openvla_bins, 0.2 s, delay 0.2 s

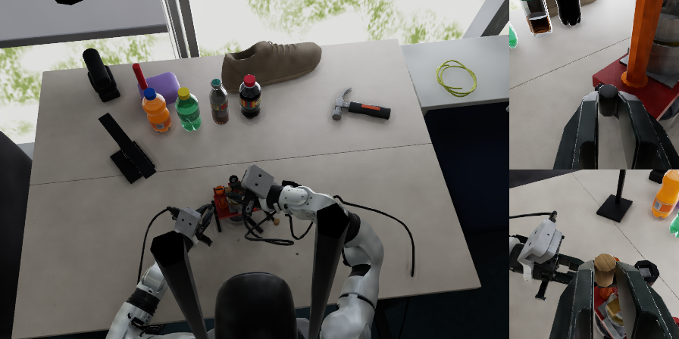R -50 47 895, -84 -9 54, 35 -84 41, 15. L -116 100 1031, 48 -64 60, 87 45 -21, 13. Camera 1047, -1 -44 -90

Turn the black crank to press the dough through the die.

122 124 131 128 128 128 0 128 128 128 128 128 128 0
